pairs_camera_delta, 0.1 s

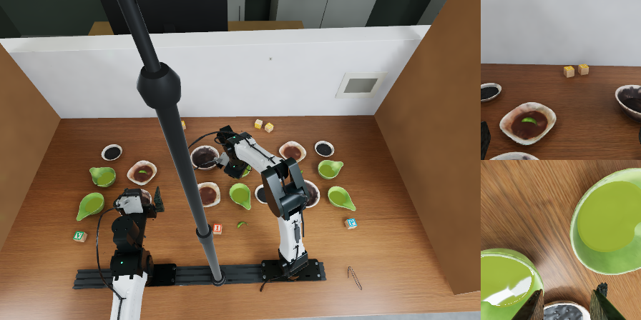R -11 48 1044, 0 39 92, 46 -82 35, 24. L -334 106 889, -7 -78 62, 100 -6 3, 101. Camera 995, 2 -56 -83

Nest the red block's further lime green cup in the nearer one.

R: position x=-13 y=-8 z=+8 rotation rx=+1.4 ry=+3.6 rz=-1.8 | L: position x=+0 y=+0 z=+0
